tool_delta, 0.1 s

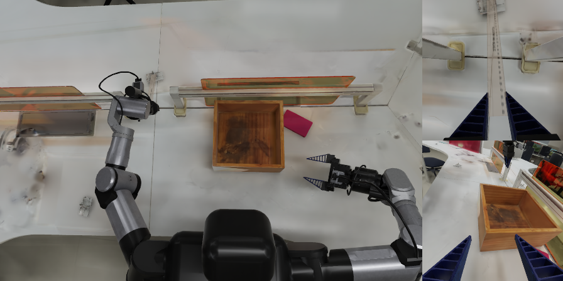R 294 1173 170, -91 34 26, 18 -24 95, 71. L -349 1232 440, -4 94 34, 99 0 10, 28. Camera 1406, -6 97 24, 100 6 0

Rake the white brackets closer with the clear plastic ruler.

R500500500500500500501 L473500479500493500472
